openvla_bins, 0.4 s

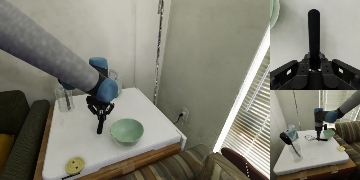R -170 141 686, -6 90 44, -100 -2 -9, 15. Camera 492, 5 -89 -45

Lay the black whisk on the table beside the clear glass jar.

128 128 128 128 128 128 0
